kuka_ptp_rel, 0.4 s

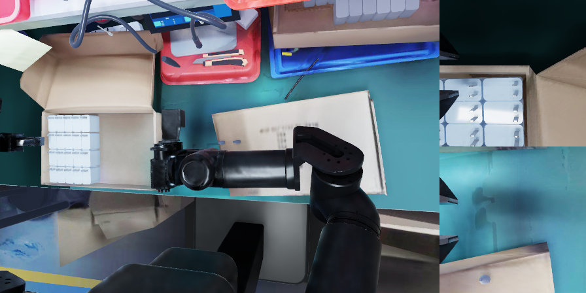R joints -42 -15 90 -104 -131 2 -89, 227 72 114, 0 0 -100, 2 -100 0, 37. L joints 5 70 -6 -81 40 73 -31, 267 619 114, 0 0 -100, -4 -100 0, 36. Camera 300 -197 902, -5 24 -97, 0 -97 -24

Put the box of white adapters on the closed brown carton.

R: PTP_REL {A1 -0.07, A2 0.07, A3 0.05, A4 0.04, A5 -0.12, A6 -0.01, A7 -0.01}
R: GRIP(35.6)
L: PTP_REL {A1 5.60, A2 0.23, A3 2.90, A4 0.78, A5 0.87, A6 -3.67, A7 0.78}
L: GRIP(21.1)
